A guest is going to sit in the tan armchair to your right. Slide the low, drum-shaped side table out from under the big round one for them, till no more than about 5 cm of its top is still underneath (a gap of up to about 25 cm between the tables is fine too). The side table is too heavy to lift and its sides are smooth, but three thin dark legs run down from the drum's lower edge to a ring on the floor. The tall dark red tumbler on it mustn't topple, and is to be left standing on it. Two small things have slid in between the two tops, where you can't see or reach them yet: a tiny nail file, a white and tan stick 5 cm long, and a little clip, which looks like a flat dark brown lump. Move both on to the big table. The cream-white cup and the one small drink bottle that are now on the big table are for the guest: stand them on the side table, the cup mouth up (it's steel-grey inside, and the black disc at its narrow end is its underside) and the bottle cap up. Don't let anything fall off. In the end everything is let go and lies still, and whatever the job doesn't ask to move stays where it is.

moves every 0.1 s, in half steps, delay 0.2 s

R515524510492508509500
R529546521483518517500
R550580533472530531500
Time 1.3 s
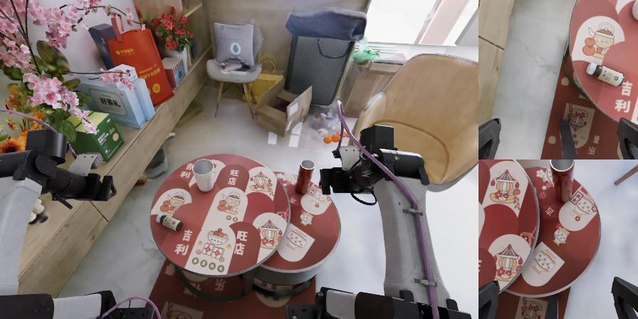C546 R571627346498587549600500502090 L397632339502591541600499498090

R561602539466538542500
R568618537465546549494
R570624534466550555494
R572630525469552557494
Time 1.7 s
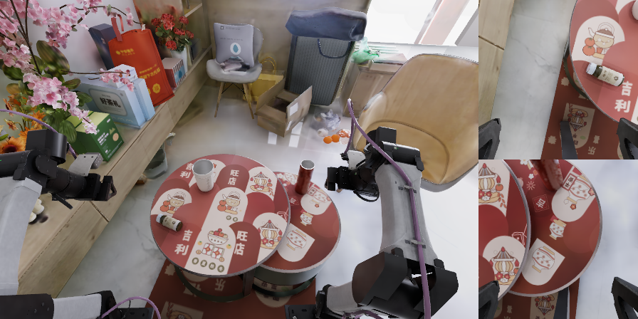C546 R583642352493594535597514482088 L397632339502591541600499498090

R573632521471554559500
R571632511473556558500
R569634504475558560500
R564634498478558559495
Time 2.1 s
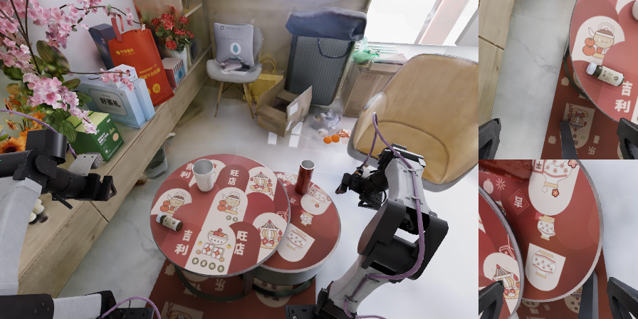C546 R599665355476595522581532451082 L397632339502591541600499498090

R560634492479560558495
R554632487482560557495
R553632486483560556500
R545634480485562557500
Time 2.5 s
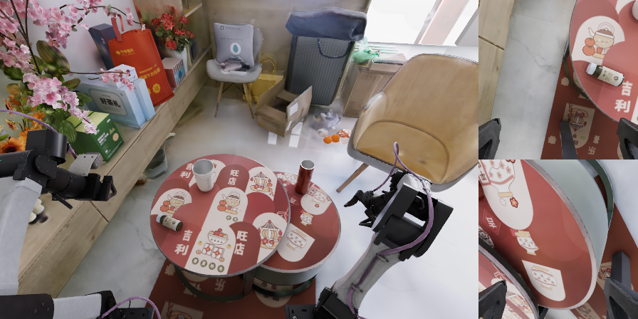C546 R611690353457588519551541425077 L397632339502591541600499498090

R537638476485562557500
R521640471486564558494
R514642470486564558494
R500642472487566561494
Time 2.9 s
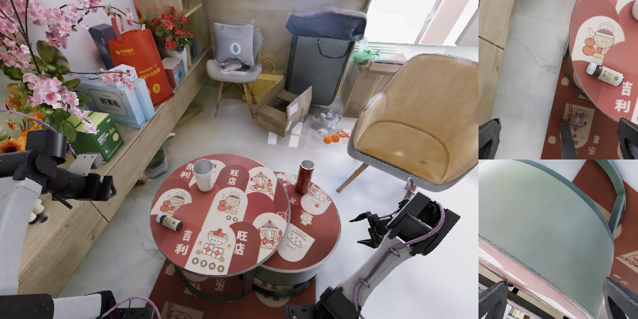C546 R620716347442577527514542410073 L397632339502591541600499498090

R495644475487568561500
R481642479488568562500
R471638482490568564500
R462626493491564565500
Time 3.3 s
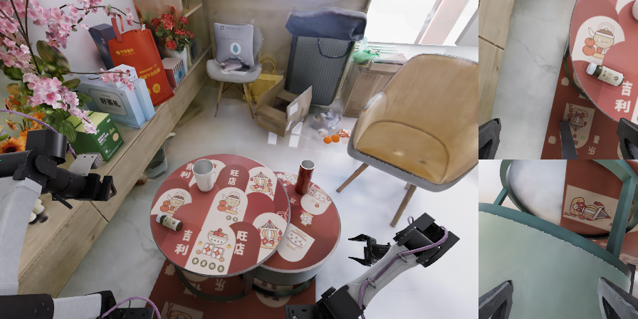C546 R621743340434563542475533409068 L397632339502591541600499498090

R458616502492562563500
R457592514493556559500
R458574520496550556500
R467548525498540547500
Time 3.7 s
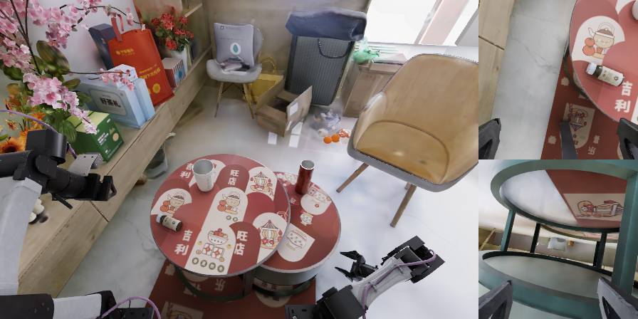C546 R615766338434548558443518420068 L397632339502591541600499498090

R473532527499534543500
R479508519499524533500
R484496513500516526500
R485488506500510523500
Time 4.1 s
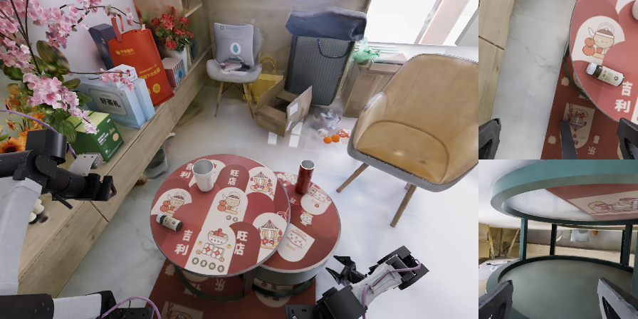C546 R612775341438540568429509430068 L397632339502591541600499498090

R483488502499506520500
R478490498498506519500
R471490495496504520500
R471492492496504520500
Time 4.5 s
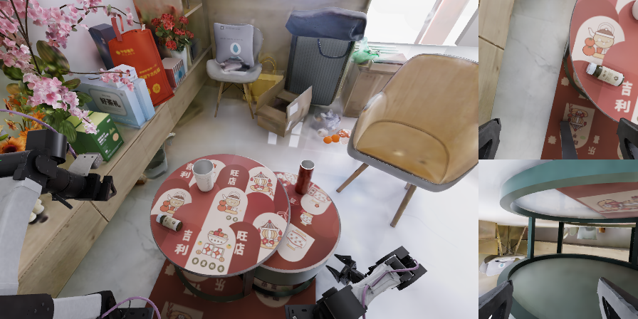C546 R614775342440538570427510432068 L397632339502591541600499498090

R479494494496502515500
R487494497497502510500
R496494499
hold
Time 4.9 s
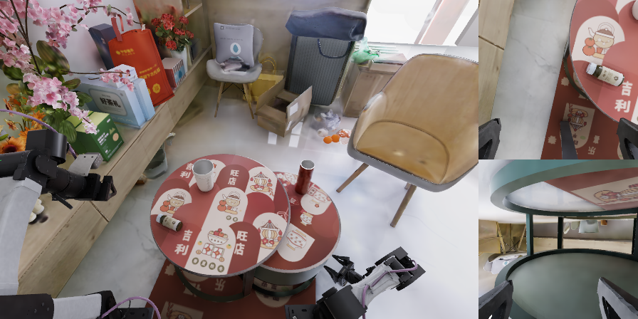C546 R610774341438534571425503434068 L397632339502591541600499498090

hold
R504498501
R504498501
R504498501
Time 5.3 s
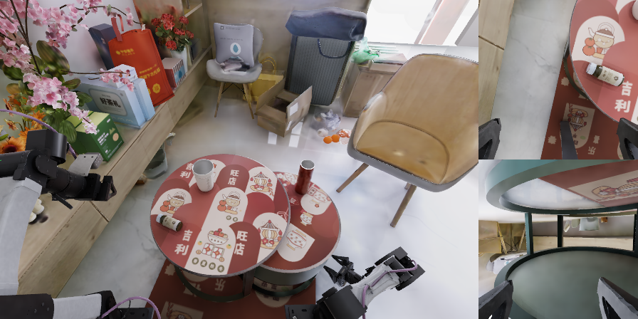C546 R609774341438534571425502434068 L397632339502591541600499498090

R504500501
R504500501
R504500501
R504500501
R504500501
R504500501
R504500501
R504500501
R504500501
R504500501
R507504475497500495500
R512508448492502491500
R495506417488508490500
R486504396489512488500
R462502410494512488500
R445506428500510487500
R441510465506506487500
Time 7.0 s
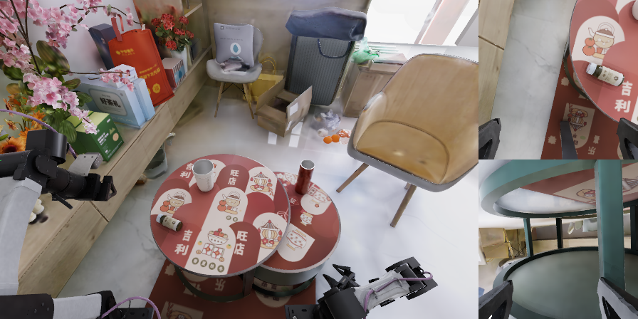C546 R605773326444537574419494441068 L397632339502591541600499498090

R439510492510502488500
R457514514513500484500
R469514526514500486500
R481512521510500490500
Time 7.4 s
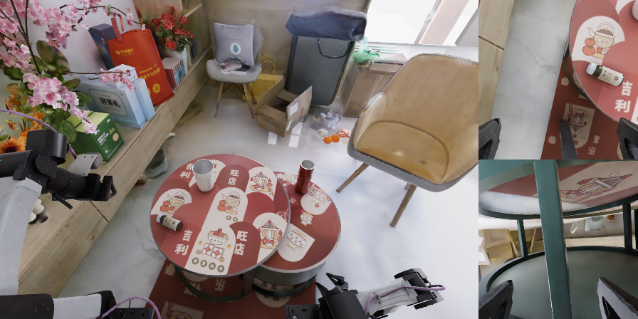C546 R595773322446536576418496443068 L397632339502591541600499498090

R490508512507504495500
R493506505504504498500
R489504501
R487502500
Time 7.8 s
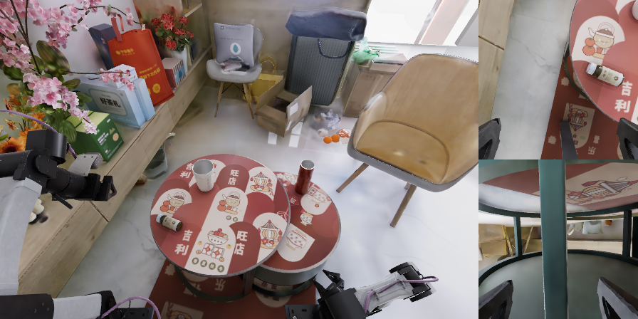C546 R594774325447536576419502442068 L397632339502591541600499498090

R487502497
R487502497
R488502498
R488502498
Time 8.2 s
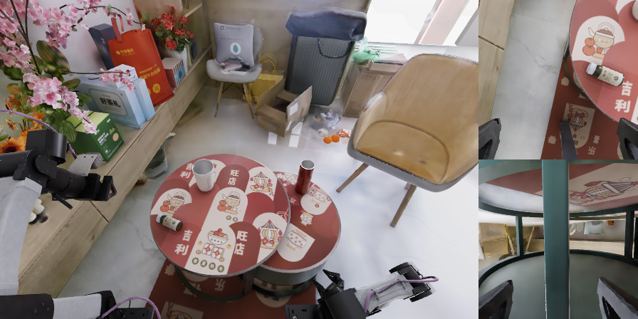C546 R594774325447536577418503443068 L397632339502591541600499498090

R494502498
hold
hold
hold
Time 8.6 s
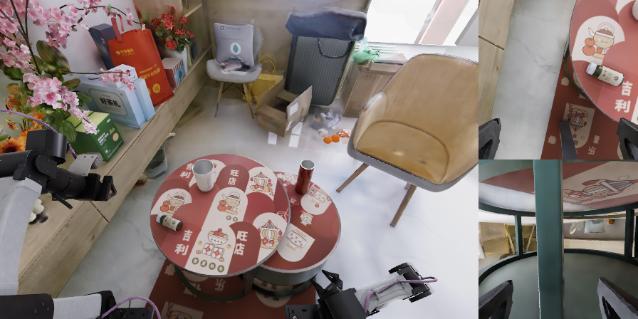C546 R592775325447535578418502443068 L397632339502591541600499498090

hold
R500508516503500500500
R499514530
R497518536
R494516539
